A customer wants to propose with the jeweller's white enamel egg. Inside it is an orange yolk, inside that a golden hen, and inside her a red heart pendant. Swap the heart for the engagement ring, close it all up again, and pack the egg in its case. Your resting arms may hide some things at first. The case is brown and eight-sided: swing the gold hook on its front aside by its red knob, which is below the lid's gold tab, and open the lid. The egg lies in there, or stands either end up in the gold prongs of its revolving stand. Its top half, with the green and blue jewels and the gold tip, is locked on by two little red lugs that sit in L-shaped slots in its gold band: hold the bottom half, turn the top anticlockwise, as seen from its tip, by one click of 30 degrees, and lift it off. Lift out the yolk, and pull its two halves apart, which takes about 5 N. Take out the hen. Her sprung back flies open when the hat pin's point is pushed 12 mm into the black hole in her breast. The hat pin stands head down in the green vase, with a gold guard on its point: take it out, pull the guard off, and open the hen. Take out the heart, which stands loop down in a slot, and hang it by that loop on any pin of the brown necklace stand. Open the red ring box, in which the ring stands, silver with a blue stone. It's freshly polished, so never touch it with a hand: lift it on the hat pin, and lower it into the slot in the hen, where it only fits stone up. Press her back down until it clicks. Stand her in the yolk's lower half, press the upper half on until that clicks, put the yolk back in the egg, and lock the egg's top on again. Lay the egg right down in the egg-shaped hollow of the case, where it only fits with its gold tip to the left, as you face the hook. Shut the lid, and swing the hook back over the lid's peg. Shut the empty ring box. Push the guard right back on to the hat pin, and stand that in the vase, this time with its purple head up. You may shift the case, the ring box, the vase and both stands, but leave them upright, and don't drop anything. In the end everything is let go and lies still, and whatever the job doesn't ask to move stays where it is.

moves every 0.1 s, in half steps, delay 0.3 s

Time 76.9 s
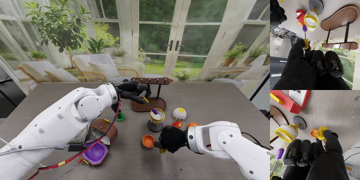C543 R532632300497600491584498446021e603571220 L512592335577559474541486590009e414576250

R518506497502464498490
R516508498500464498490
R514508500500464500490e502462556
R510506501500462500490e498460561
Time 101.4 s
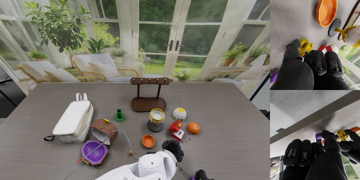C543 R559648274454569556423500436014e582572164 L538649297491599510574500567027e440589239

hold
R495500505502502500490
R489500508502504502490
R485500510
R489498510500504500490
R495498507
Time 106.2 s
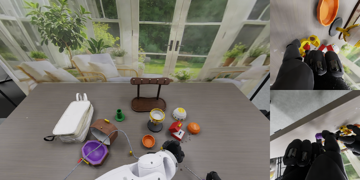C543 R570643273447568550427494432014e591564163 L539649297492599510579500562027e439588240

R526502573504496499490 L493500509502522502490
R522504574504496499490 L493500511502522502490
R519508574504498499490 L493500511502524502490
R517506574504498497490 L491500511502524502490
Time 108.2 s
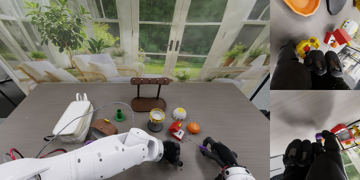C543 R580645304445566551432499427014e595576184 L537649297499599514600500506045e434577256

L500482500
L500480502498500498500
L500486502
L501486504488498500483
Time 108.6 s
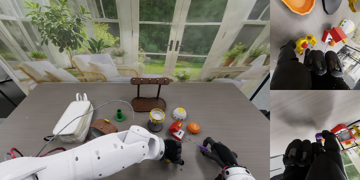C543 R580645304445566551432499427014e595576184 L538644297499599513600500506045e433577256

L503484504480498499483
L504482512480498499492
L501490508490500499500
L501496506
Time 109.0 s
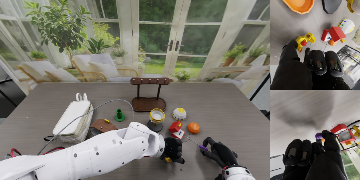C543 R580645304445566551431499427014e595576184 L538642297499600505600500507030e433576257

hold
hold
hold
hold
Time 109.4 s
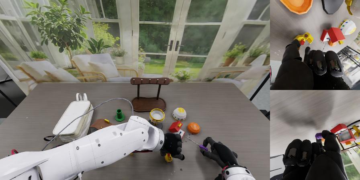C543 R580645304445566551432499427014e595576184 L538641298500600500600500507030e435575258

L501506496
L503512492
L503516490
L501514490
L501514494
L501516496
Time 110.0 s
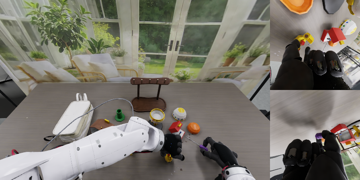C543 R580645304445566551432499427014e595576184 L538642297500600500600500507030e435576258

L499518496
L499512496
L500506498498502500471
L502502498498502498471
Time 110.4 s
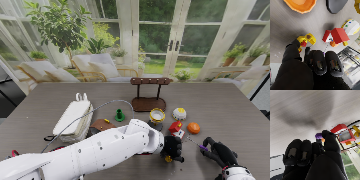C543 R580645304445566551432499427014e595576184 L538645297500600500600500507030e436576258

hold
hold
hold
hold
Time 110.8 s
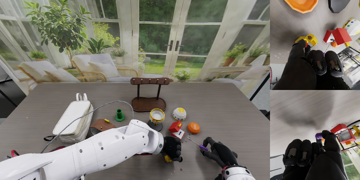C543 R580645304445566551432499427014e595576184 L538645297500600499600500506007e436576258

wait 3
L500484500
L500466500
L502452502
L503448504
L500458502493492495496
L498468502484486490496
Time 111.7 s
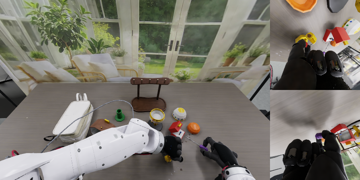C543 R580645304445566551431499427014e595576184 L538641296500600499600500506007e435576258

R497494505495500495490 L494480503476482485496
R491488509492502489490 L493484507473480484496
R482484515495500493490 L490486512471478484496
R478490517497498496490 L486486514471476484496
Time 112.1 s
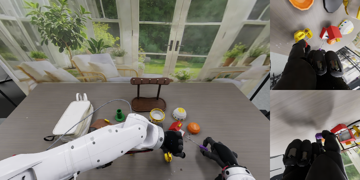C543 R581645304447568550431499428014e595576185 L538634296506599490599495514007e432577256

R486500514 L484484516471476484496
R489506510 L482484519473476484496
R487508510 L481482523473478484496
R484504512 L479482525471478484496
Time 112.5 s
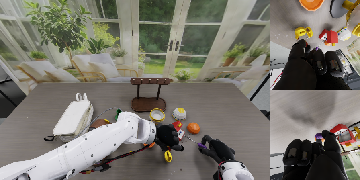C543 R578643307450572548431500428014e595576187 L536631298521594472594488531007e430579253

R482500515 L478480529471476484496
R482500515 L478480529471476484496
R482500515 L476478534473476484496e487500496
R482500515 L475478536473478484496e487500496
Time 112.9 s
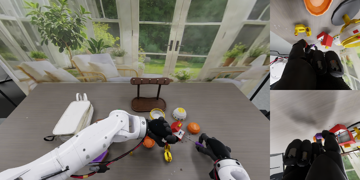C543 R575644309450572548431500428014e594578189 L533627303537583459587486548007e428581250

R489500510 L471478538474478486496
R495500505 L473476538471476484496
L473476540471476484496
L472478542473478484496
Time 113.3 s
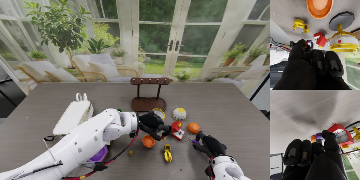C543 R573644311449572548431500427014e593579190 L529622309553569450576487563007e426581249

L470476547474478486496
L470476547474476486496
L470474547473476484496
L468474547471476484496
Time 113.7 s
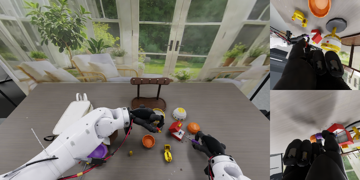C543 R572644311449572548431500427014e593580191 L524617317568552448564494576007e426582248

L469474549471476484496
L470474549473478484496
L470476549473478484496
L471474551473476484496
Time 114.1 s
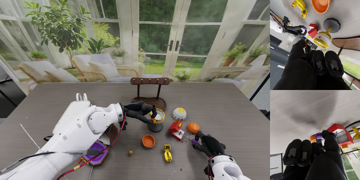C543 R572644311449572548431500427014e593580191 L518612326581533452550504586007e426582247

L471472551473476484496
L473474550473478484497
L473474550473478484497
L473474550473476484497
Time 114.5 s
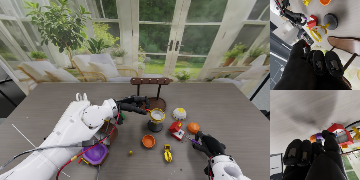C543 R572644311449572548431500427014e593580191 L512607335591515461537516591007e426582247

L473472550473476484497
L474474548473478482497
L476474548473478482497
L475476550473478484497
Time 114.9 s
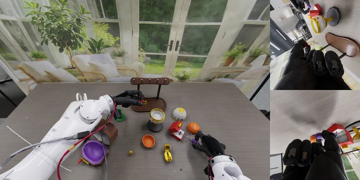C543 R572644311449572548431500427014e593580191 L507603345597498475524532592007e428583247

L476476548475478483497
L476478548475478483497
L478480547473476482497
L480480547473476482497
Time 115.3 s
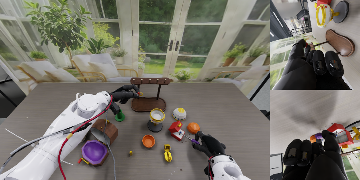C543 R572644311449572548431500427014e593580191 L502599354598483492515547587007e430583248

L482482543473478484497
L482482543473478484497
L484484541473476484497
L487486538473476482497
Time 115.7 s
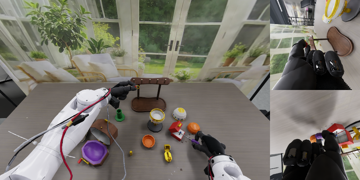C543 R572644311449572548431500427014e593580191 L499597363595473512508563578007e434582249

L491488536475478481497
L491488536475478481497
L490494532473478484497
L494496529473478484497
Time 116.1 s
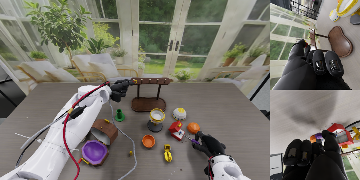C543 R572644311449572548431500427014e593580191 L496595370588466533505576565007e440582251

L495498525473478482497
L497500523473478482497
L499502518473476482497
L500502516473476482497
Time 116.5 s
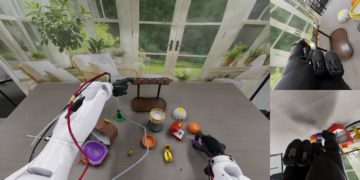C543 R572644311449572548431500427014e593580191 L495596376578466553505587549007e447580253

L501504510484486486497
L499506510495494493497
L497514508
L499512508498498498497
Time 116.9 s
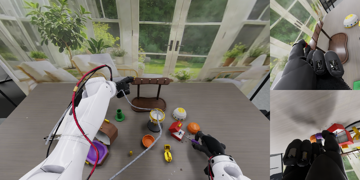C543 R572644311449572548431500427014e593580191 L495597379566468568509593535007e454578253

L499510506496498499497
L499506506
L501500504e490500503
Le488502502
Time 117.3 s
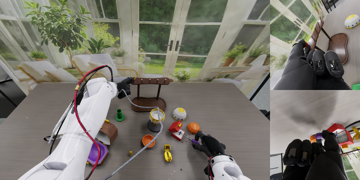C543 R572644311449572548431500427014e593580191 L495600380565470570509594533007e455577254

L496500503
L496498503
L496498503
hold
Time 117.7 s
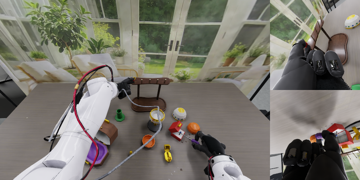C543 R572644311449572548431500427014e593580191 L495601380565470570509594532007e454577255

hold
hold
hold
hold
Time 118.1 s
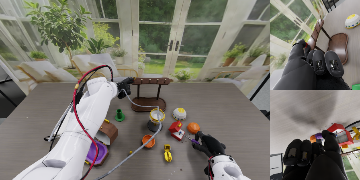C543 R572644311449572548431500427014e592580190 L495600380564469570509594533007e454577256

hold
R498502498503504504490 L500510500490502499497
R497502496505506505490 L500520502478504501497
R499496494505504507490 L497518506486502502497
R501488496505502505490 L499510508
R502484500507500505490 L501518504
R500482500507500507490 L501518504
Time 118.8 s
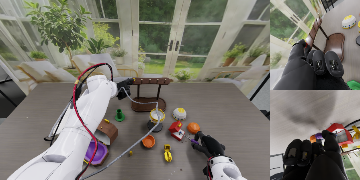C543 R572644311448569551429499429014e591580190 L495603381566476572509597524007e454575258

R511490490 L500510502
R520494483
R524496481
R522496483
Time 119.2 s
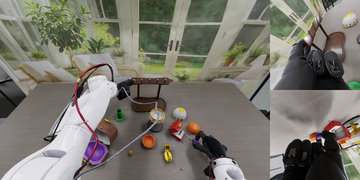C543 R572641310446565553429499429014e591580187 L494606382565476572509597524007e453573259

R516496486 Le488498504
R511498490 Le488498504
R509498493
R511496492
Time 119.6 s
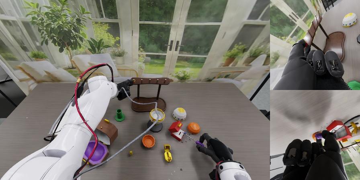C543 R576641307446565553429499430014e593578185 L495606382565476572510597524007e453573259

R513496490
R513496490
R509498493
R504498497
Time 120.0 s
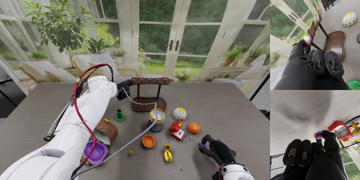C543 R578641305446565553429499430014e594576184 L494606382566476572509597524007e452573260

hold
hold
hold
hold
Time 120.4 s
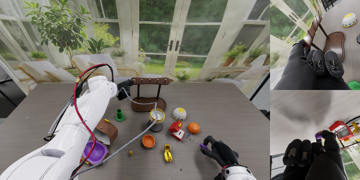C543 R579641305446565553429499430014e594576183 L495606382566476572509597524007e452573260

hold
L500500500500500500519
L500500500500500500519
L500500500500500500512
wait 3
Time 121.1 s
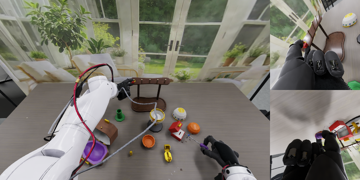C543 R579641305446565554429499429014e594575183 L495606382566476572509597524019e452574259

hold
R489494491500486498490 L483506482
R478488485500472498490 L467512464
R475488481498468498490 L471516468511510507500
R473490482498468498490 L487512480522520511500
R470492486500468498490 L496510486525524517500
